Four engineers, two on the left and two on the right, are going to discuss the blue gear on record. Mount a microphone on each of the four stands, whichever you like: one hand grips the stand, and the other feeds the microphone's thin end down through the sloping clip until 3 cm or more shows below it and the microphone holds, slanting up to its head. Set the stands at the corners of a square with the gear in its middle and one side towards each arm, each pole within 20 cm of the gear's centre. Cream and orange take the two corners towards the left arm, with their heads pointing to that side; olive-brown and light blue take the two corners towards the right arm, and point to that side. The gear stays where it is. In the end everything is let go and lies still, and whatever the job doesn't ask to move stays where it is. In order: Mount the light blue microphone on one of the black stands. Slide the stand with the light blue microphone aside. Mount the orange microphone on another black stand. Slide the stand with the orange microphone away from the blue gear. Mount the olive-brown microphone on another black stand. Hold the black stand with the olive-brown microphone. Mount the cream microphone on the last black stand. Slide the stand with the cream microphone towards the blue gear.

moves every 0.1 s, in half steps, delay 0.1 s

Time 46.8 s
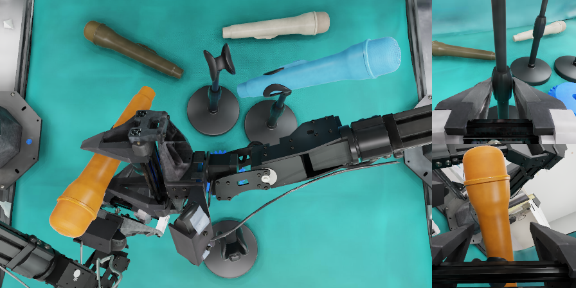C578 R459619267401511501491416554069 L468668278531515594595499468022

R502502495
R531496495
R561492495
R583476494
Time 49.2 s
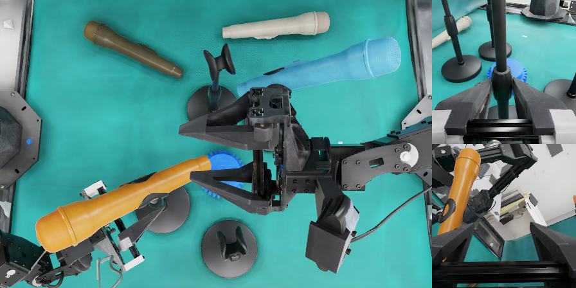C578 R490601267401511500491416554069 L478667260588517545545501411022

L510484454495540493490
L509484461495534493490
L507482466495528493490
L505482478495518493490
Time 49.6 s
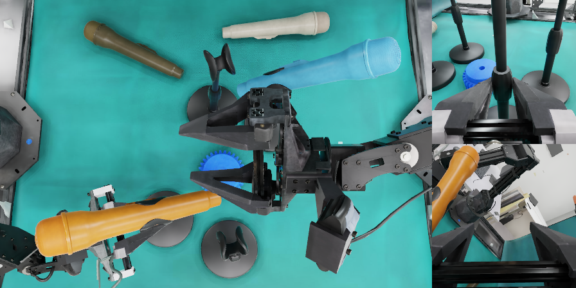C578 R491601267401511500491416554069 L480668254595517527527501404022

L503486488495510493490
L505492496495504493490
L504494498495500493490
L503502501
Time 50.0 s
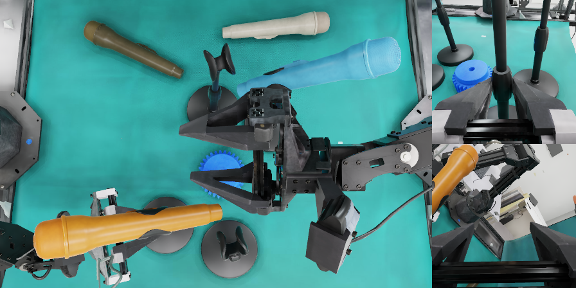C578 R491601267401511500491416554069 L480668251596517520521500402022

L503508503
L503504501
hold
hold
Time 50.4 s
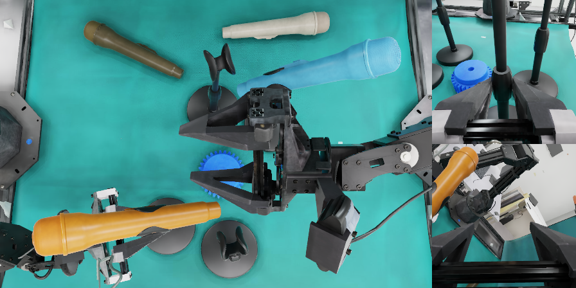C578 R491601267401511500491416554069 L480668252597515521521498402022

hold
hold
hold
hold
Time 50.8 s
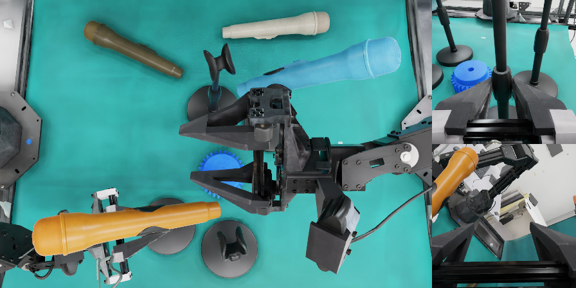C578 R491601267401511500491416554069 L480668251597515521521498402022

hold
hold
L503502501501500502540
L501500502500500500540
L501498502500500500540
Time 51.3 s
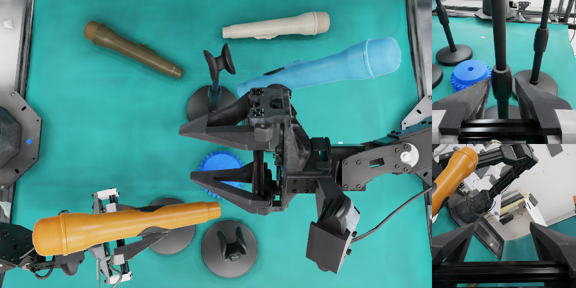C578 R491601267401511500491416554069 L481669252597515521521499402049

L500496500499500498521
L501496502500500500507
L501496502
hold
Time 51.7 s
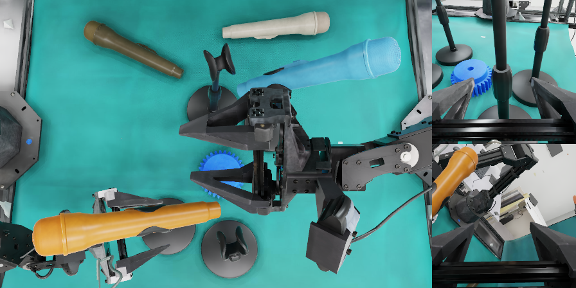C578 R491601267401511500491416554069 L481669252597515521521499402070

hold
L471496493
L440496487
L418494477
L439494481
R499504487492508501500 L455498516491486500500
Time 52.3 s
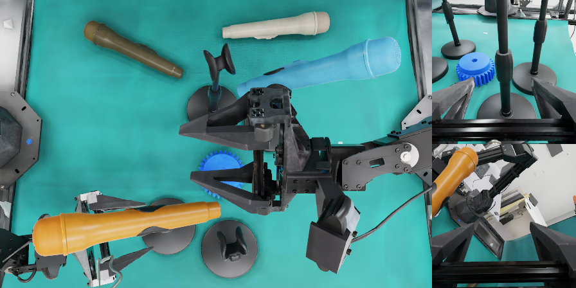C578 R491601267401511500491416554069 L472669250597516521521500402070

R499506472486514502500 L461504550484470503500
R498512461482518504500 L461504561480462504500
R496514456482520504500 L464506562480460504500
R497512460482522504500 L470506561480460504500
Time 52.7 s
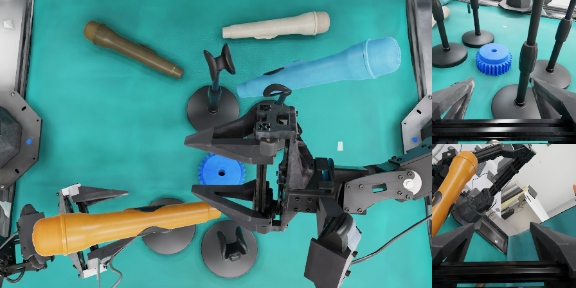C578 R491602264401510508497422562069 L465670258591520536538492408070

R500510461482522504500 L475506562480460504500
R501510462483520505500 L486506561481458502500
R503512462483520505500 L493506562481456502500
R505514463483520505500 L498504560479456503500
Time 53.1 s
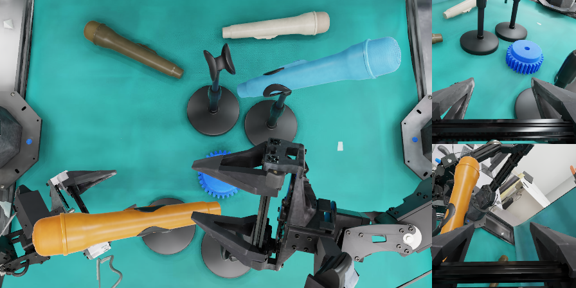C578 R493604258402509519507430571069 L461672269580527554559485421070

R507514462485520506500 L501504556478456501500
R510516463485522506500 L505504555478456501500
R512518462485522505500 L506506554478458501500
R514522463485520505500 L506506554478458501500
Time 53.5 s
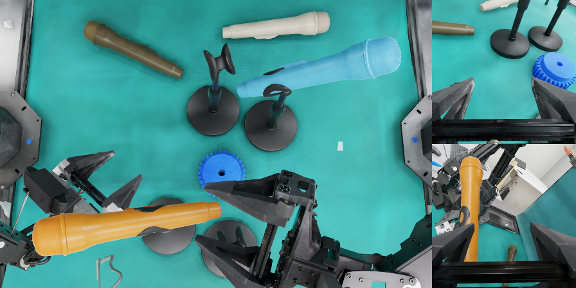C578 R495608252405509531519438576069 L460674280562535570578478441070

R517522464485520506500 L506506554478458501500
R520524465485522506500 L506506552478458501500
R520524465485522506500 L503506551481460502500
R521526464487522506500 L502506549481460502500
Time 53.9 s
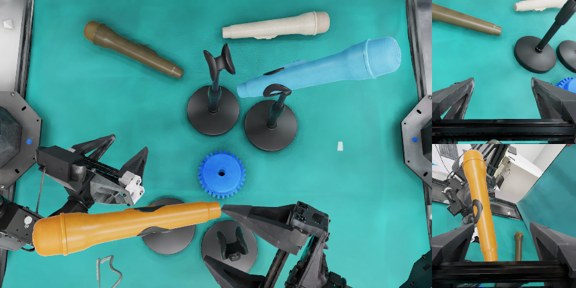C578 R500613247410510543533449579069 L460676291539545580592474470070

R524526465486520508500 L502504549479460503500
R526528464486520508500 L505504550478458501500
R527530466485522506500 L503504551479458498500
R527530468487522506500 L503504551479458498500
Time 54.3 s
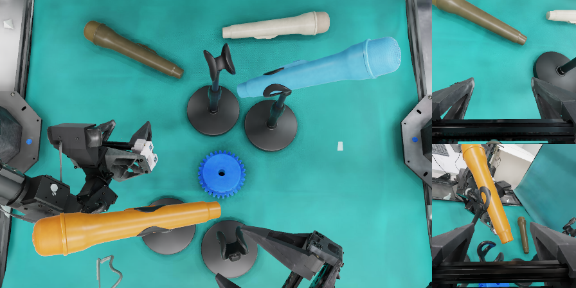C578 R505619242417512554545458579069 L459678301517555582596473498070

R527532468488520508500 L502506549480460500500
R525536472488520508500 L502506549478460501500
R523540472486522508500 L501506552478460501500
R515546476486522508500 L502508554480460500500
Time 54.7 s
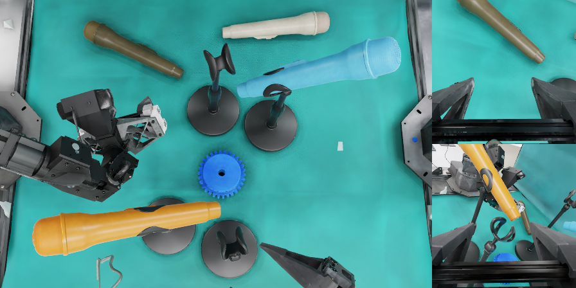C578 R510626238424514563557468576069 L458679310496564576594476525070

R513550479486520508500 L502508554480460500500
R507556482486520508500 L500512555480460500500
R502560484486520508500 L499512553480460500500
R499564487486520508500 L499512553480460500500
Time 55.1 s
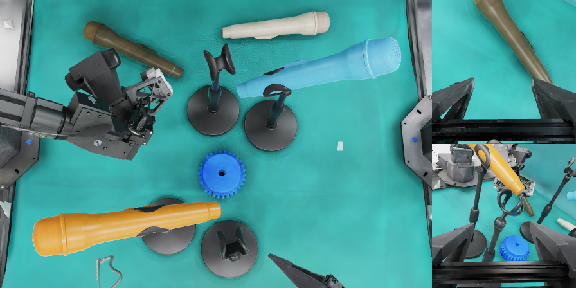C578 R513637235432518571568478570069 L457680320478573565584480550070

R497566488486518508500 L499510553480460500500
R496568491486520508500 L500510555480458500500
R496568491486520508500 L501510552480458500500
R495562493488520508500 L506510548482462499500
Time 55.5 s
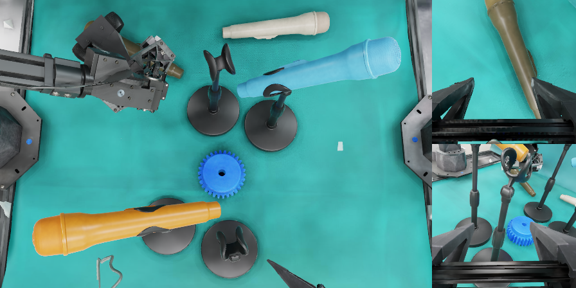C578 R514651233440522577576488563069 L455682329463579549568488572070

R494556496490516507500 L507508541485468500500
R493544499490514507500 L507508532487474499500
R492522501495510504500 L509504516491484500500
R491516504497508503500 L510504513493488499500
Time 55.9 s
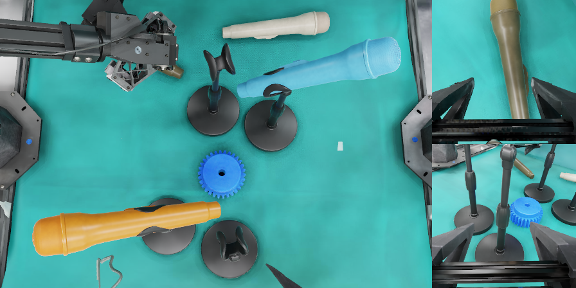C578 R514660231445525580581495558069 L455683335455582535555494584070

R492516506497508503500 L512504512495488498500
R492518506495508504500 L512504512496488500500
R492514506497508503500 L510502513496490500500
R492512506497508503500 L511502510496490500500
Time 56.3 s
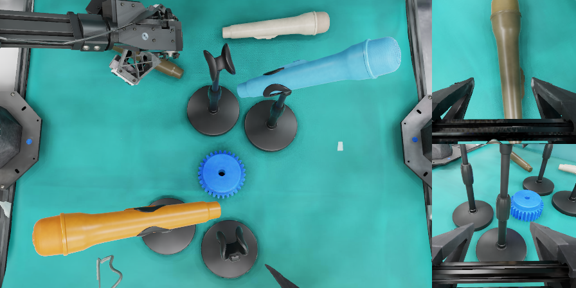C578 R514664231448526581584498555069 L456684337452583530549497587070

R492510506497506503500 L511502510495490498500
R492510506499506503500 L511502510495490498500
R493508505499506503500 L511500510497492497500
R492504506 L510500507
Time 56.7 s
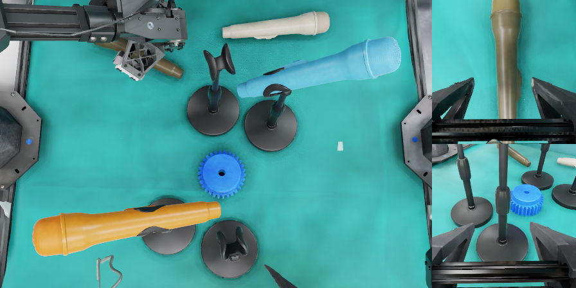C578 R515667231449527582585499553069 L456684338451583525544499590070

R492498506 L508500503
R492496506 L509498500
R492494508 L510500502
R492492508 L509500500
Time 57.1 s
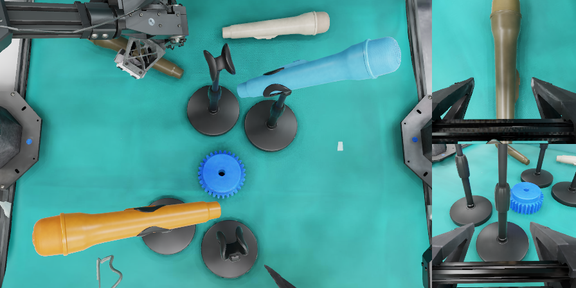C578 R515668231450528582586500552069 L457684338451584524543499590070

R493494505 L506498499
R495494504 L504498500
hold
hold
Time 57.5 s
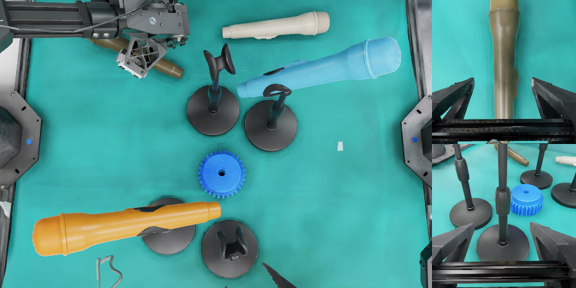C578 R514667232451527583586501551069 L457684339451584524543499590070

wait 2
R491500515 L484522507499500503500
R484502529499498498500 L473538514
R481502537 L463548516
R483494536 L463542516
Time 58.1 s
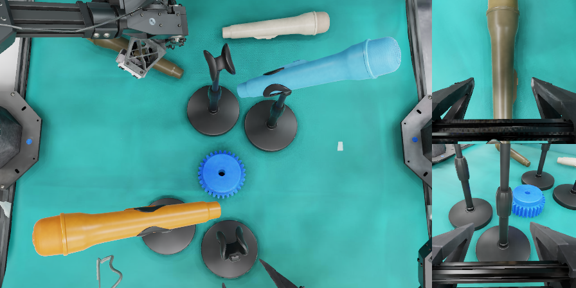C578 R512669234450527583585499552069 L456688340452584524543499590070

R490486522 L474528510
R492486517 L478524505
R492488517 L478524505
R491486519 L478524505
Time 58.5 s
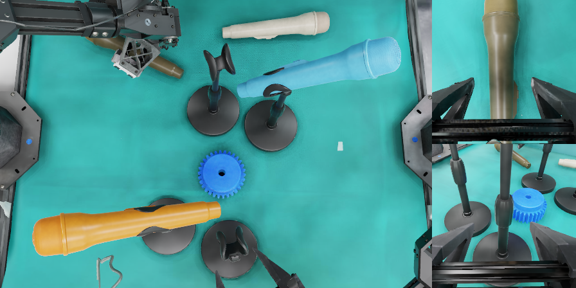C578 R509669238450527582585498552069 L453693342452584524544500590070

R492486521 L479520507
R493486518 L480520504
R494486516 L480520504
R496488515 L479518503
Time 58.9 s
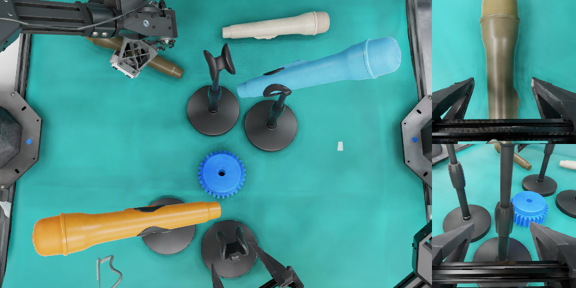C578 R508669241451527583585498552069 L451696343452584524544500590070

R497486512 L481516502
R498486510 L483512501
R501486506 L487508499
R502486504 L489506500
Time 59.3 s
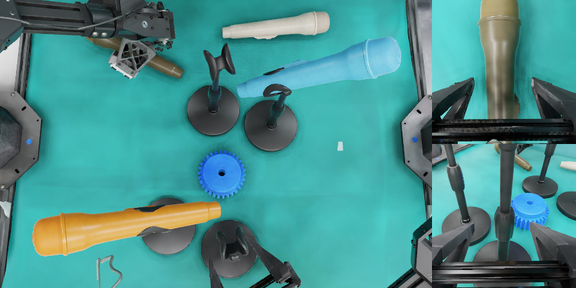C578 R507669242451527583585498552069 L450697343452584524544500590070

R502486504 L488506499
R502486504 L491504500
R502486504 L496502500
R502490504
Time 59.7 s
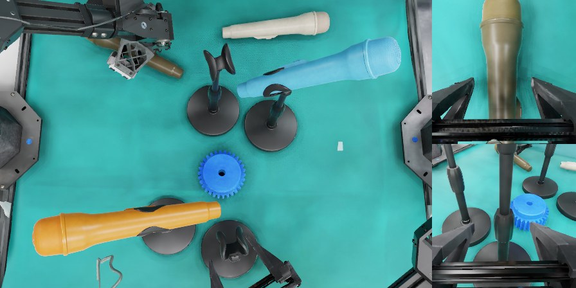C578 R507668243450527582585499552069 L449698343451584524543500590070

R501496502
hold
hold
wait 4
R502500499500498500460 L500500500501502502460
